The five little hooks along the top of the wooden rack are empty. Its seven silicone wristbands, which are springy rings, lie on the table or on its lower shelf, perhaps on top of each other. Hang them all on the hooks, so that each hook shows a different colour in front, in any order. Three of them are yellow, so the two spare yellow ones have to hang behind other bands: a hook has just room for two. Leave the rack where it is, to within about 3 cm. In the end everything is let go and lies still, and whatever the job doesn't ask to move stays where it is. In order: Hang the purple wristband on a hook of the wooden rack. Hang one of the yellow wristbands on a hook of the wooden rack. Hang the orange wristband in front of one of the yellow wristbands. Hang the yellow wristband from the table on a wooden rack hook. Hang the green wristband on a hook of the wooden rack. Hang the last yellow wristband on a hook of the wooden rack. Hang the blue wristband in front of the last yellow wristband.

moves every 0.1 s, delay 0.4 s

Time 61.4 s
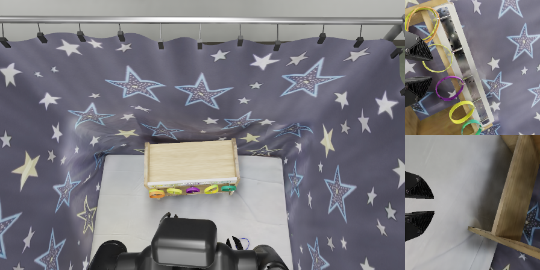C569 R534854250480569569593491536019e580741170 L467806277533475591589541479024e399766187

R510510493492503500500
R505505497496501500500
R503501503
R502500503
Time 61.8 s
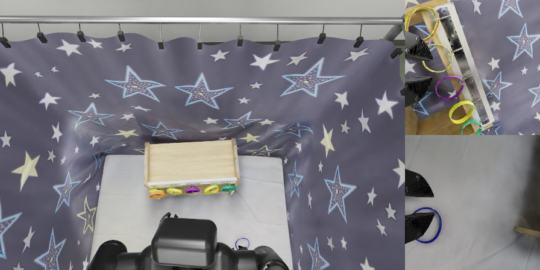C569 R541863241484585550595499532023e580738169 L467806277533475591589541479024e399766187

R502500502
R502500502
R502500502
R501500501
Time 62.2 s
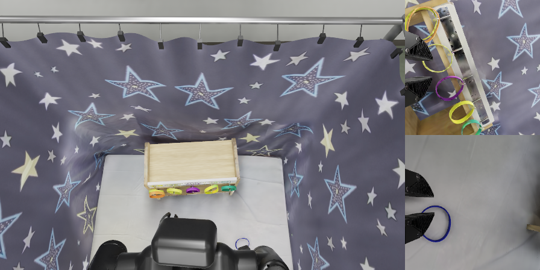C569 R542865240484587547595500531023e580739169 L467806277533475591589541479024e399766187

R501500501
hold
R500505504500501500500
R499511506500502500500
R497516508
R496519509500502500500
R496518510
R495517509
R496512506
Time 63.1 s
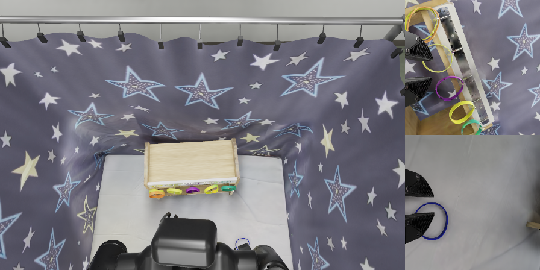C569 R542868243486587548595499530023e578743170 L467806277533475591589541479024e399766187

R497508503
R497504500500501501477
R497502499500501501477
R498501499500500501485
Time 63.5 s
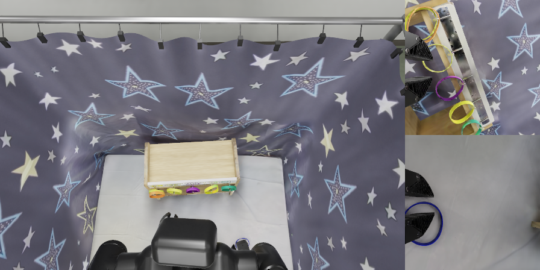C569 R541875247487587548596499528023e576749172 L467806277533475591589541479024e399766187

R498501499
R498500499
R498500499
R498501499
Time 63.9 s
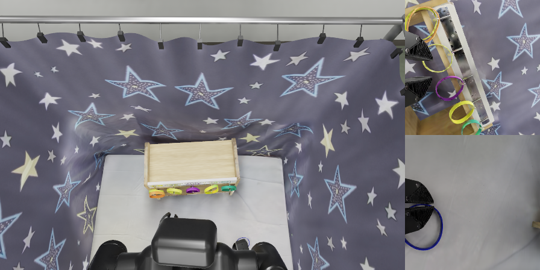C569 R541876247486586549596499528003e575750173 L467806277533475591589541479024e399766187

R498500499
hold
hold
R498500499
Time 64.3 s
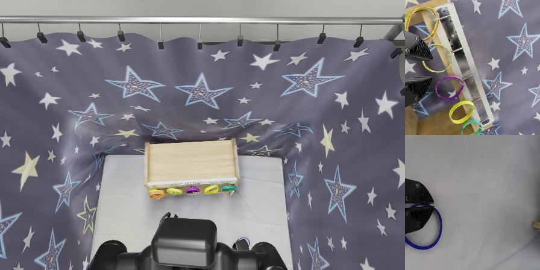C569 R541876247486586548596500528003e576749172 L467806277533475591589541479024e399766187

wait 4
R499491499
R499481500
R494467510508498498497
R488458520516495496497
R480457521519494496497
R479459521520494497497
R478459522520494497497
R480460522520494496497
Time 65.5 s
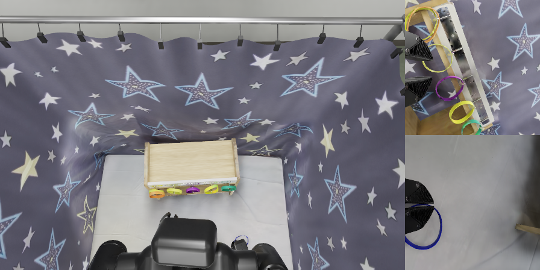C569 R536863252484580557595496532003e577746171 L467806277533475591589541479024e399766187

R479460523520494497497
R479460524521493497497
R479459525521493497497e495509502
R479459525521494497497e494511503
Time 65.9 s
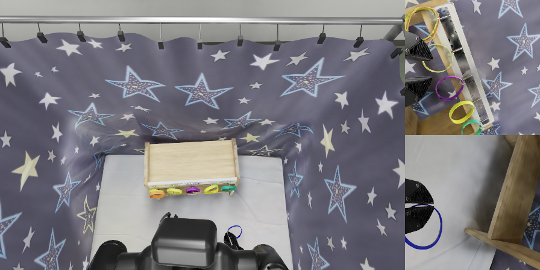C569 R526846262480560577591481538003e577744170 L467806277533475591589541479024e399766187

R481459527521495497497
R480459527521494497497
R480458527521494497497
R479458526522494497497
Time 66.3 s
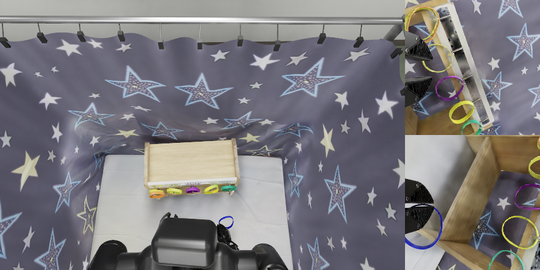C569 R516829271472536589586467540003e577747171 L467806277533475591589541479024e399766187

R482462524519495498497
R486468521516496498497
R490475515513497499497
R494481511509498500497
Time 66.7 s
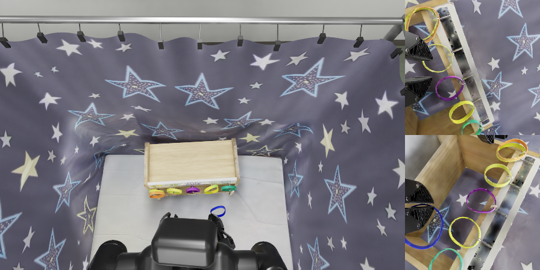C569 R506812281464509593580452536003e576753175 L467806277533475591589541479024e399766187

R498491506504500500497
R501496503
R502497501
R502498501
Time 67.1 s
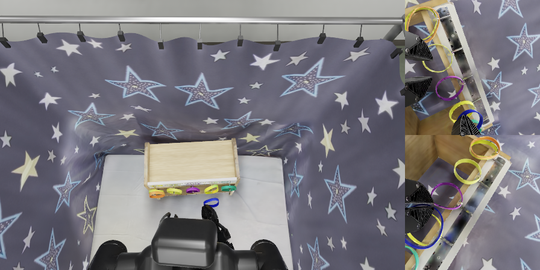C569 R500802287458494591578445532003e575758179 L467806277533475591589541479024e399766187

R502498501
R502498501
R502499500
hold
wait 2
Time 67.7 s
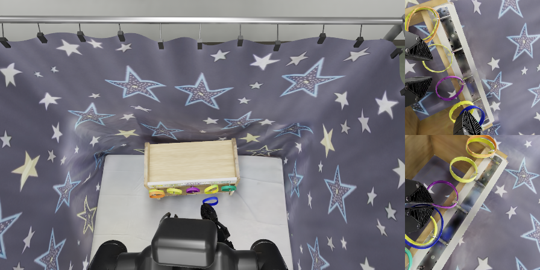C569 R500801287459492591578445531003e575759179 L467806277533475591589541479024e399766187

hold
R501499505497499498497
R501499509494498497497
R501498514495498498497
R500499517497498498497
R500502514
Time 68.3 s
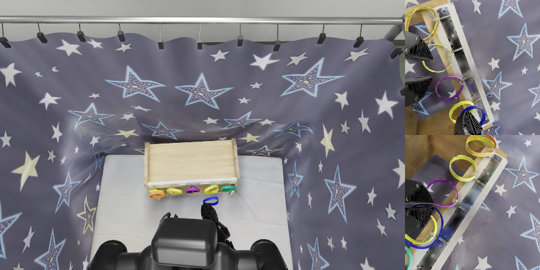C569 R500801288459494591577445532003e575759179 L467806277533475591589541479024e399766187

R500505510
R499508508
R499506508
R498504507
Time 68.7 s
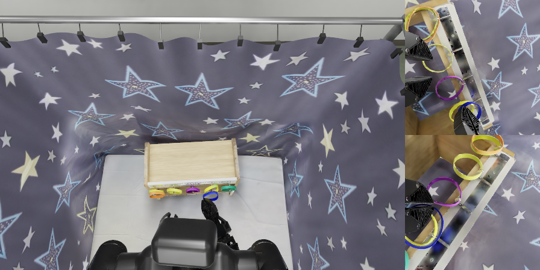C569 R501801294456500590575444536003e576759180 L467806277533475591589541479024e399766187

R498503505
R498501502499500501514
R498501500499500501511
R497501499500499500509
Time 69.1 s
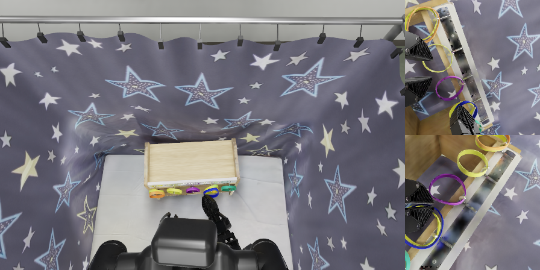C569 R501804297457500590575444536003e575762182 L467806277533475591589541479024e399766187

R498501499
hold
hold
hold
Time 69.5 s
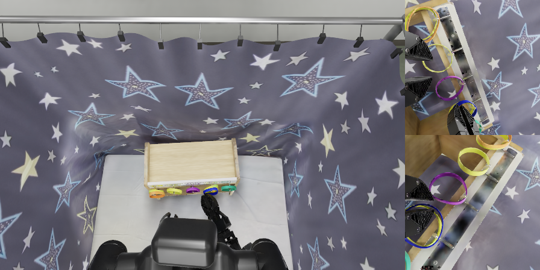C569 R501804298457500590575444536013e575762183 L467806277533475591589541479024e399766187

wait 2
R502500490
R504500480
R505505464499501500507
R506510454499501500507
R504513459499500500508
R502511469499500500505
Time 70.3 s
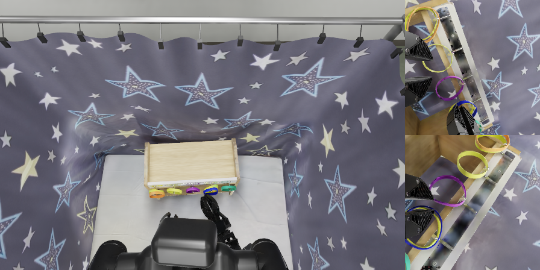C569 R501804294456500590575444537014e576760181 L467806277533475591589541479024e399766187

R501506484
R500503494
hold
hold
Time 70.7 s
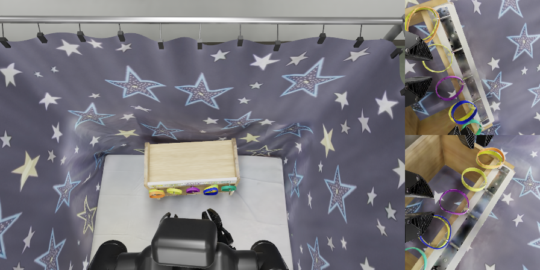C569 R503807279456499590575445536022e578755178 L467806277533475591589541479024e399766187

hold
hold
hold
hold
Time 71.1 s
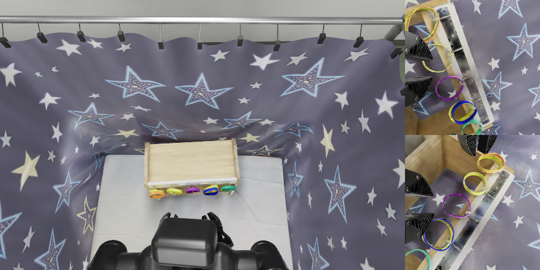C569 R503808277456500590575445537023e578754177 L467806277533475591589541479024e399766187

hold
hold
hold
hold
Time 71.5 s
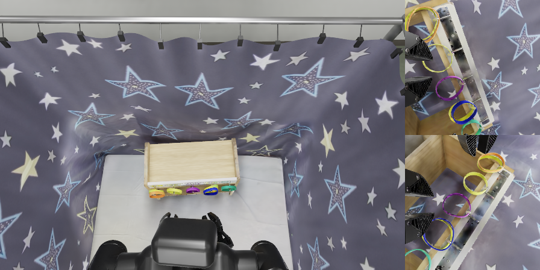C569 R503808277456500590575445536023e578754177 L467806277533475591589541479024e399766187

hold
hold
hold
hold
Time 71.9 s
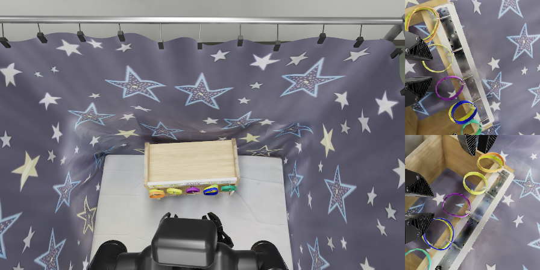C569 R503808277456500590575445536023e578754177 L467806277533475591589541479024e399766187

done
